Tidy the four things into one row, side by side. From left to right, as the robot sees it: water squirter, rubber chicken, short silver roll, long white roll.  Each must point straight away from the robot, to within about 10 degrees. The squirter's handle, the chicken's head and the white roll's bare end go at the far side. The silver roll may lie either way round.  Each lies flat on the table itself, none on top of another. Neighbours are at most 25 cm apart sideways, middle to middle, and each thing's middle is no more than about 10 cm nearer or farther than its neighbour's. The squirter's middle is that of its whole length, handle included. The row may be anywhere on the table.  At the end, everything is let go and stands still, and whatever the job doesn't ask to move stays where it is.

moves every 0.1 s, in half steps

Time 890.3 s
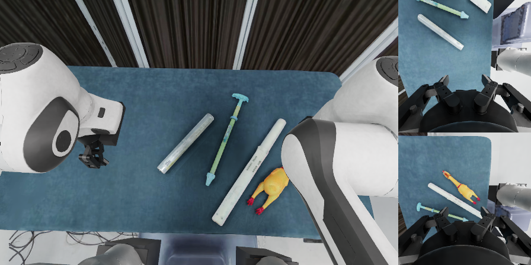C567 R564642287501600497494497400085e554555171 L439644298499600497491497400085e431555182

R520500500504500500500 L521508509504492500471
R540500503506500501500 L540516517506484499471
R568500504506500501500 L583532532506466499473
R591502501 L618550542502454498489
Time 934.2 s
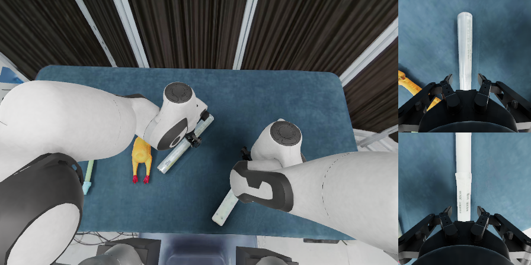C567 R549705296500600501580500440068e555551229 L487704325499600501576502435066e444559256

R493552507 L506558501
R492526513 L507538505
R492508513 L507524509
R494498513 L507518509
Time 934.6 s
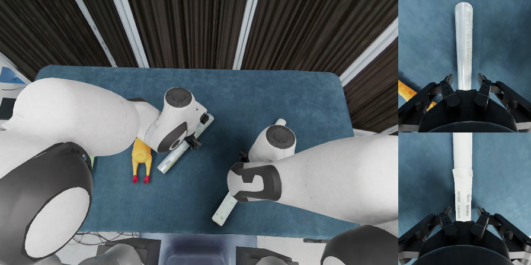C567 R549710296501600500580499440068e553554236 L487708325499600501576501435066e445561259

R495496511 L507516509
R495496509 L505518507
R495496507 L505518505
R495496507 L505518505
R495496507 L505518505
R495496507 L505518505
R495496507 L505518505
R495496505 L505518505
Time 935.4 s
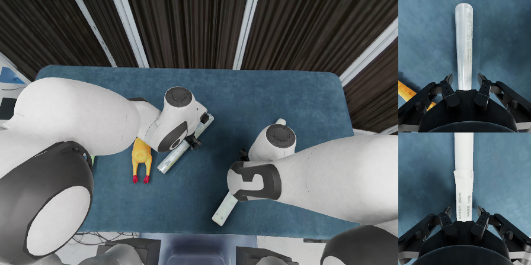C567 R548710297500600500580500440068e553554236 L487709325499600501576501435066e445561260

R496498504 L505514505
R496498502 L504510504
L502504502
hold
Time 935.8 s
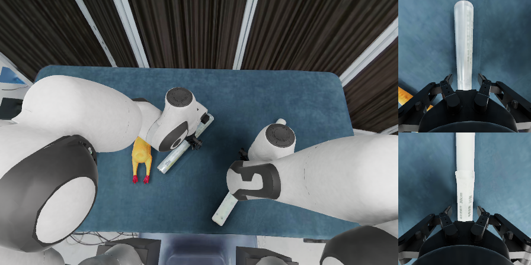C567 R548710298500600501580500441068e553554236 L487711325500600500576500435066e445563262

L500496502
L500496500
L500496500
L500496500
L500496500
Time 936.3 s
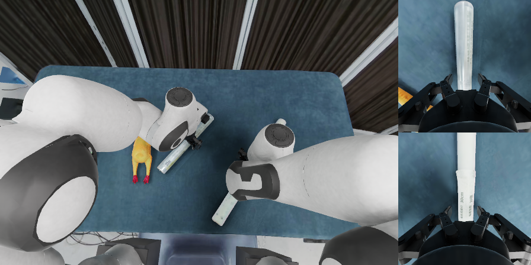C567 R547710298500600501581500441068e553554236 L488711326500600500576500435066e445563262

L498496500
L498496500
L498496500
L498496500
L498496500
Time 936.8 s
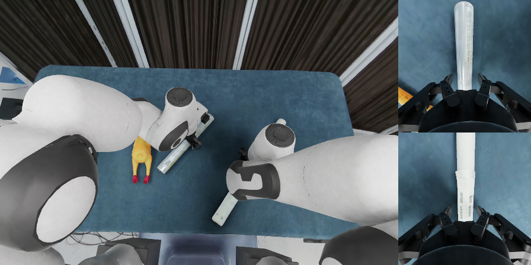C567 R548710298500600501580500441068e553554236 L488711326500600500576500435066e445563262

L498496500
L498496498
R500500498498502500460 L498496498500500500460
R500500498498502500460 L498496498500500500460
R500500500498502500460 L498496498500500500460
